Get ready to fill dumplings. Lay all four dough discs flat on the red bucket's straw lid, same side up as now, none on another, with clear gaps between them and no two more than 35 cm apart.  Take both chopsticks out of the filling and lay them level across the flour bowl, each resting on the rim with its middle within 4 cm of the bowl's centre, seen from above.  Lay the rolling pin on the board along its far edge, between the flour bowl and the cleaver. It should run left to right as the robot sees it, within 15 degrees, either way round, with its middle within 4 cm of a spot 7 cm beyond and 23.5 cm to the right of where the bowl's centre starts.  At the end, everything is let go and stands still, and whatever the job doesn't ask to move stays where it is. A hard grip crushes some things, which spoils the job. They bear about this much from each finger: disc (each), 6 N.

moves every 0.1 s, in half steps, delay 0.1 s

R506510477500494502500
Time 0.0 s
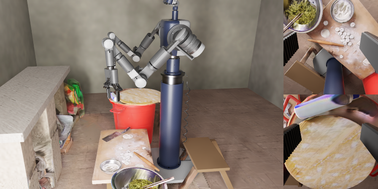C520 R434657810503600498491502600073e486625839 L454644601506600498427505568074e495619627

R515520451500488504500 L499494494
R527532418497480506500 L497494494
R535542397495474506500 L498496496
R540548385495472508500e528528467 L498496496
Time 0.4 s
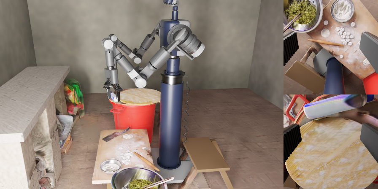C520 R437663795499600496479503598073e489629834 L454644601506600498427505568074e495619627

R540550382497472508500e525524470 L498496496
R542550382497470508500 L498498496
R543548380495470508500
R542550384497470508500
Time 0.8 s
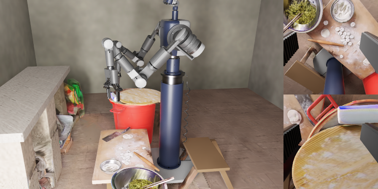C520 R444674770492599493460504592073e494634827 L454643601506600498427505568074e495619627

R542548382497470508500
R544548382497470506500
R545550380495470508500
R544562386495468508500e515508471
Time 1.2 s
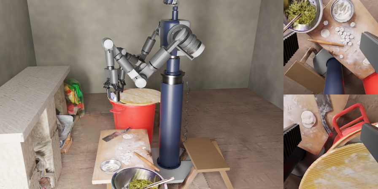C520 R451685745487598488441502581073e499638818 L454643601505600498427505568074e495619627

R543572394495468508500e512506477
R535586413497470508500
R534598421497474506500
R532612441500486502500
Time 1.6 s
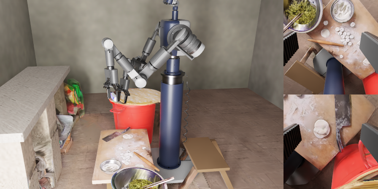C520 R456703725483597481426500567073e504640812 L454643601505600498427505568074e495619627

R529618457
R523624474
R517628488
R512630499
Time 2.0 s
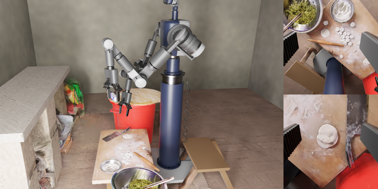C520 R458730719483597481425500566073e511643807 L454643601505600498427505568074e495619627

R512628505
R511628507
R510624503
R508598503
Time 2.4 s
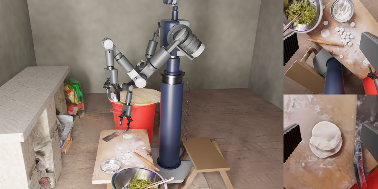C520 R460758720484597481424500565073e514644801 L454643601505600498427505568074e495619627

R508574501
R504536498
R502504496
R499496494
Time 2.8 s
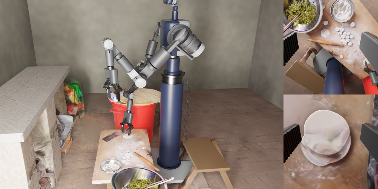C520 R462768721485597482424500565073e514643795 L454643601505600498427505568074e495619627

R498498496
R498496498
hold
hold
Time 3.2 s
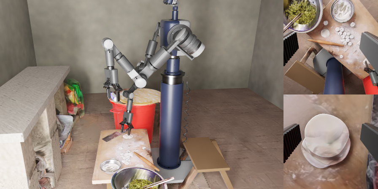C520 R461767720485597482424500565073e513642794 L454643601505600498427505568074e495619627

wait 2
R503508492500496500500
R505516486500492500500
R505520488
R503522494
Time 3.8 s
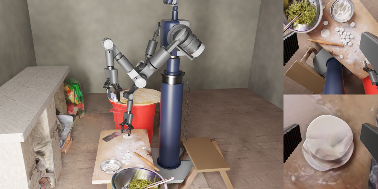C520 R462770719485597481422500562073e512642792 L454643601505600498427505568074e495619627

R502512498
hold
hold
hold
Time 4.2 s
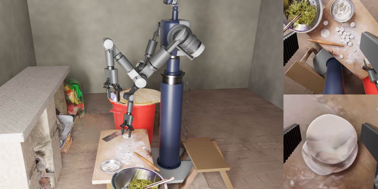C520 R462772719485597481422500562073e512641789 L454643601505600498427505568074e495619627

R498504498
R500508498
R502510500
R500510500
R500506498
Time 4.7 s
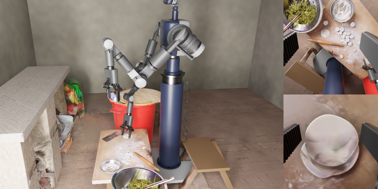C520 R462774719485597481422500562073e511640788 L454643601505600498427505568074e495619627

hold
hold
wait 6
R500500500500498500488
R500500500500498500488
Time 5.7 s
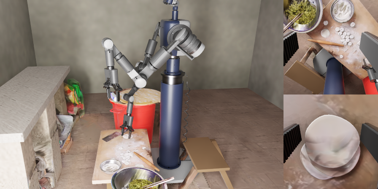C520 R462774718486597481421500561070e511640787 L454643601505600498427505568074e495619627

R500500502500500500491
hold
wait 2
R500498500
R500496500
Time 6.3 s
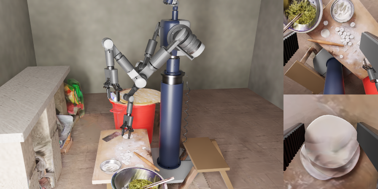C520 R462774718486597481421500562064e511640787 L454643601505600498427505568074e495619627

R500492500
R500488500
R500482500
R500478500
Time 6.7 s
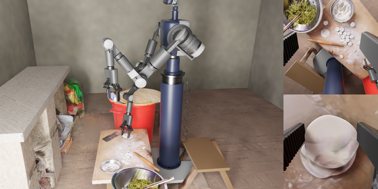C520 R461771718485597481421500562064e511640789 L454643601505600498427505568074e495619627

R500488500
hold
hold
hold
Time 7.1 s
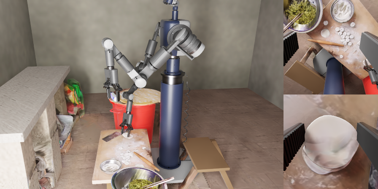C520 R461770718485597481421500561064e512642793 L454643601505600498427505568074e495619627

R500474500
R500448500
R498416500
R498392502
R496378500
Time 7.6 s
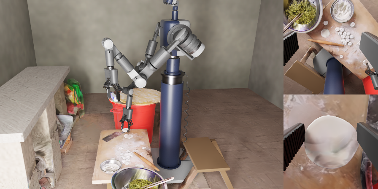C520 R461752718486597481421500562064e513643800 L454643601505600498427505568074e495619627

R496374502
R494372503
R493372507
R493378527
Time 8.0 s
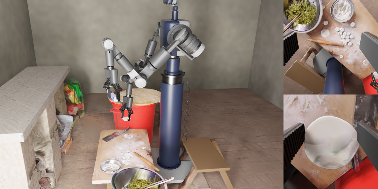C520 R462726720486597481421501562064e511643809 L454643601505600498427505568074e495619627

R494382542
R493400572
R492416594
R494446616
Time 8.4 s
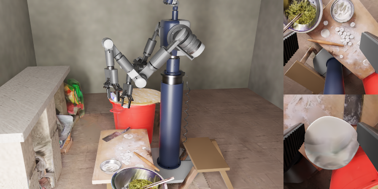C520 R463704733486597481421501561064e506640823 L454643601505600498427505568074e495619627

R493468626
R494486634
R498498639e391336696
R486500657508500503500
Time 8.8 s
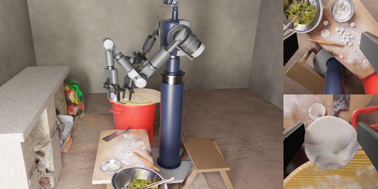C520 R464700756487597478422504562064e499625851 L454643601505600498427505568074e495619627

R480498659508500505500
R486498651506500503500
R489496650
R491496644
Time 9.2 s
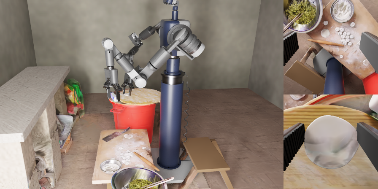C520 R462699786486597480421501562064e493594878 L454643601505600498427505568074e495619627

R495498642
R497500642
R499502643
R501512625
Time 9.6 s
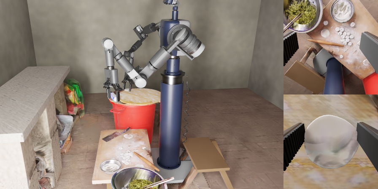C520 R461698813485597480420500560064e505579893 L454643601505600498427505568074e495619627

R503524607
R503542567
R502554536
R505542511e487508493
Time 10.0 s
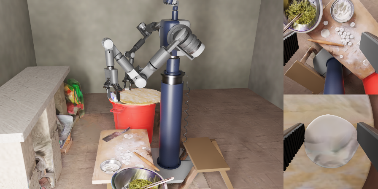C520 R461706828484597481421499562064e512574898 L454643601505600498427505568074e495619627

R506530501e485504492
R502514498
hold
hold
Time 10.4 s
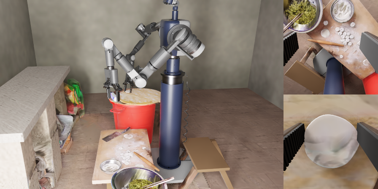C520 R462710829485597481421500562064e511575897 L454643601505600498427505568074e495619627

hold
R500500500500500500511
R500498500500500500511
R500472496500500500509
R501448490500500500505
